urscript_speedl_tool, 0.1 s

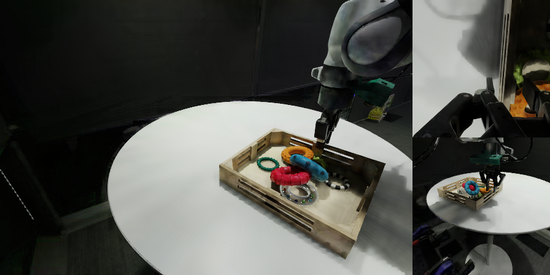R 327 310 494, 2 100 0, -70 1 -71, 40. Camera 369, -2 49 87, 100 4 0

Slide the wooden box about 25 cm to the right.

speedl(in_tool([0.000, 0.000, 0.000, 0.00, 0.00, 0.00]), a=5)
rq_move(153)
